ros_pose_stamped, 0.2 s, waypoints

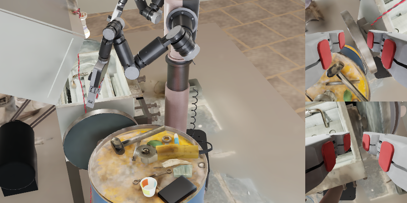R 484 -242 163, 43 -1 -90, -2 -100 0, 33. L 445 485 201, 28 -6 -96, -19 -98 0, 57. Base. Head 14 58. Camera 77 1998 1378, 3 -79 -61, -100 -4 0
right_pose: {position: {x: 0.4840, y: -0.2415, z: 0.1625}, orientation: {x: 0.975, y: -0.012, z: 0.222, w: 0.002}}
right_gripper: {position: 0.0326}
left_pose: {position: {x: 0.4449, y: 0.4849, z: 0.2009}, orientation: {x: 0.985, y: -0.096, z: 0.145, w: 0.015}}
left_gripper: {position: 0.0567}
base: {forward: 0.0000, left: 0.0000, turn_left: 0.000}
head: {pan: 0.245, tilt: 1.014}

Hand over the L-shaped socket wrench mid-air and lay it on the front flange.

right_pose: {position: {x: 0.4917, y: -0.2351, z: 0.1628}, orientation: {x: 0.974, y: -0.002, z: 0.226, w: 0.000}}
right_gripper: {position: 0.0321}
left_pose: {position: {x: 0.4448, y: 0.4849, z: 0.2009}, orientation: {x: 0.985, y: -0.096, z: 0.145, w: 0.015}}
base: {forward: 0.0000, left: -0.0001, turn_left: 0.000}
